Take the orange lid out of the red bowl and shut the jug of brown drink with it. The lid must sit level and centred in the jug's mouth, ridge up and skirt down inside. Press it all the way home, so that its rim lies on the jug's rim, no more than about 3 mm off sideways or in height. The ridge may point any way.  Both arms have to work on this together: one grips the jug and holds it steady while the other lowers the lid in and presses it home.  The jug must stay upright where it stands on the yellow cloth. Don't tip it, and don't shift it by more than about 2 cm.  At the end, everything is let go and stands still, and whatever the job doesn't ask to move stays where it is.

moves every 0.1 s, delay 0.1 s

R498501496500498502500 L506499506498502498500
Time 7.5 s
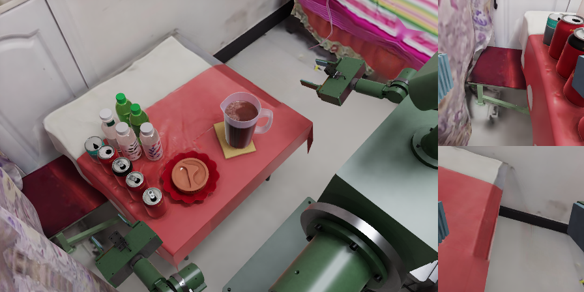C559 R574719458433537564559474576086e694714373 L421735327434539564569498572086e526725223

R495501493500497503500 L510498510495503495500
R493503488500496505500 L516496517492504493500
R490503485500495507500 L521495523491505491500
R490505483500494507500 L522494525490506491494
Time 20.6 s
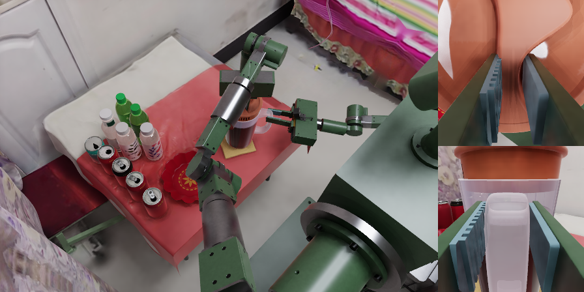C559 R538733423402491515515500599027e689715406 L517723422500600510600500498015e489670339

L500504500
L500505500e505506498
L500506500e505506498
L501506500
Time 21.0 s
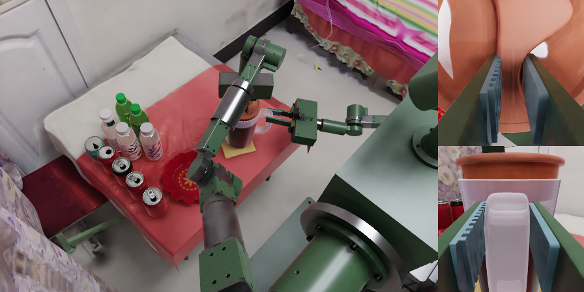C559 R538733423402491515515500599027e689715406 L517726422500600509600500497015e490672339

L501503500
L500503500
L500505500
L500505500
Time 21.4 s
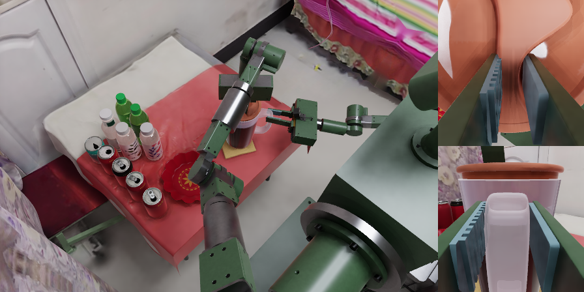C559 R538733423402491515515500599027e689715406 L517727422500600510600500498015e490673338

L500504500
L500504500
L500505500
L500505500
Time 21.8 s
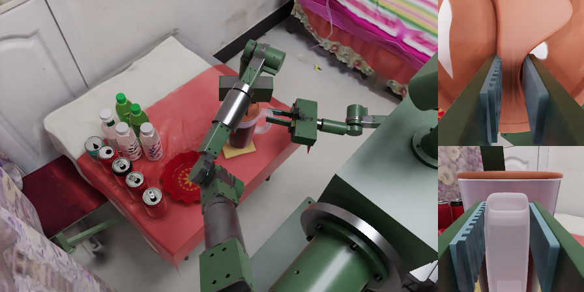C559 R538733423402491515515501599027e689715406 L517728422500600510600500498015e491673338

L500500500
L500500500
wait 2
L500500500500500500518
L500500500500500500518
R500500500500500500526 L501497500500500500510
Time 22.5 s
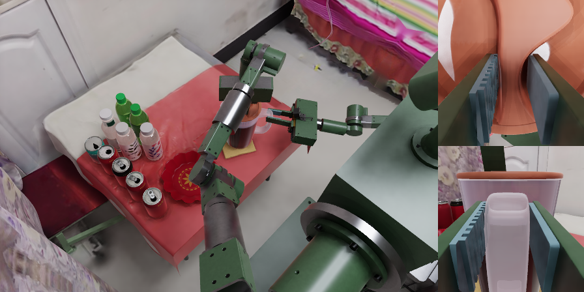C559 R538733423402491515515500599027e689715406 L517729422500599510600500497026e491674338

R500500500500500500526 L501495500
R507500499500500500519 L500484498
R513500498 L500474496
R522501497 L499473488
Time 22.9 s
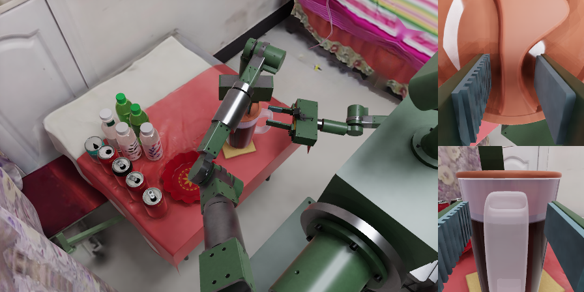C559 R539733423402491515515500599052e691714406 L517725421500600509600500498031e490673338

R525500497 L498478482
R523501497 L498484482
R518500497 L498488486
R511500498 L499492491
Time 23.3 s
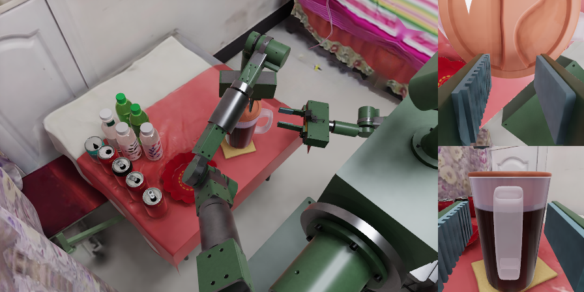C559 R548734421401491515515500599052e698710404 L517716415500600510600500497031e487674337

R509500499 L499494492
R509500499 L500494492
R509501499 L499495493
R507500499 L499496494
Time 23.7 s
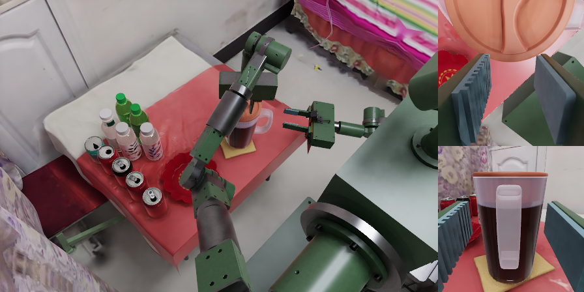C559 R552734421401491515515500599052e701708403 L517713412500600510600500497031e485675336

R506500499 L499496495
R505500499 L500496496
R504500500 L500497496
R504500500 L500497496
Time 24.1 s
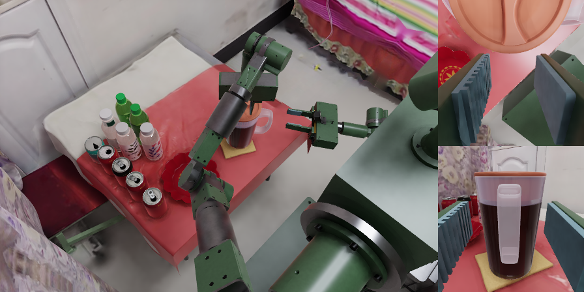C559 R555734420401491515515500599052e703707403 L517711410500600510600500497031e485675336

R505500499 L499497496
R503500500 L500498498
hold
hold
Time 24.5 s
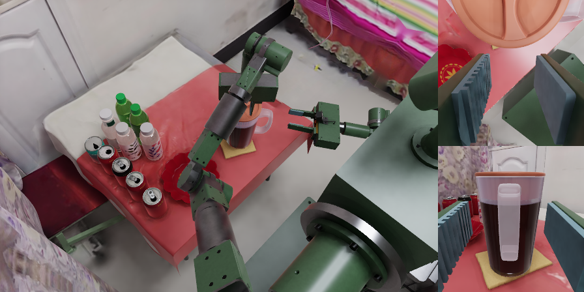C559 R556734420401491515515500599052e704706403 L517711408500600510600500497031e484676335

hold
hold
hold
hold
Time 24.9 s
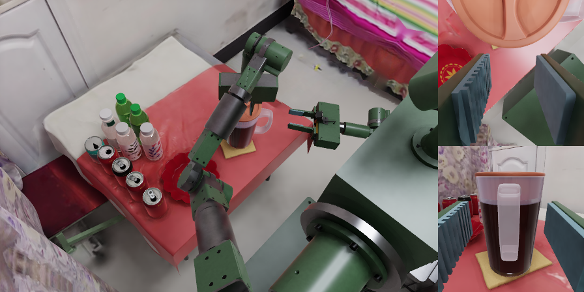C559 R556734420401491515515500599052e704706403 L517711408500600510600500497031e484676335

hold
hold
hold
hold
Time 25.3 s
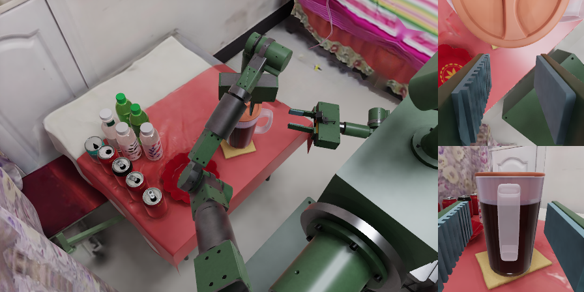C559 R556734420401491515515500599052e704706403 L517711408500600510600500497031e484676335

hold
hold
hold
hold
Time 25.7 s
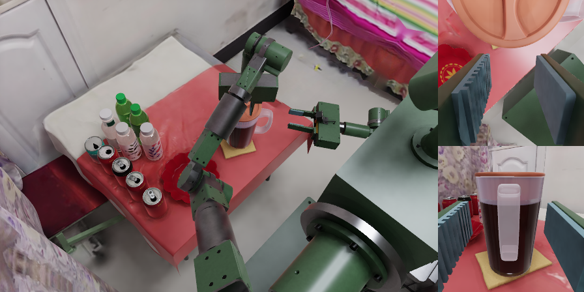C559 R556734420401491515515500599052e704706403 L517711408500600510600500497031e484676335

done
